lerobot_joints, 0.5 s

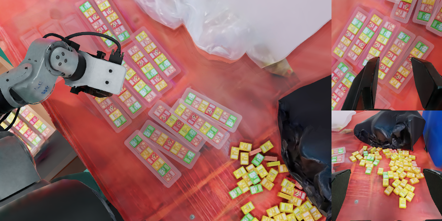R joints 46 -16 12 -47 4 1 5, 165 -139 171, 93 18 -32, 19 -98 2, 82. L joints 15 45 23 -40 11 50 -68, 178 245 118, 40 -27 -88, -73 -67 -12, 36. Camera 165 7 933, 10 17 -98, 87 -50 0
{"right_j1.pos": 45.9, "right_j2.pos": -16.0, "right_j3.pos": 11.9, "right_j4.pos": -46.7, "right_j5.pos": 3.6, "right_j6.pos": 0.6, "right_j7.pos": 5.5, "right_grip.pos": 100, "left_j1.pos": 15.0, "left_j2.pos": 45.3, "left_j3.pos": 22.8, "left_j4.pos": -40.1, "left_j5.pos": 11.0, "left_j6.pos": 50.2, "left_j7.pos": -68.3, "left_grip.pos": 44}

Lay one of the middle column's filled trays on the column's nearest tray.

{"right_j1.pos": 45.9, "right_j2.pos": -16.0, "right_j3.pos": 11.9, "right_j4.pos": -46.7, "right_j5.pos": 3.6, "right_j6.pos": 0.6, "right_j7.pos": 5.5, "right_grip.pos": 100, "left_j1.pos": -3.3, "left_j2.pos": 58.6, "left_j3.pos": -9.4, "left_j4.pos": -35.1, "left_j5.pos": 20.5, "left_j6.pos": 59.7, "left_j7.pos": -67.8, "left_grip.pos": 44}
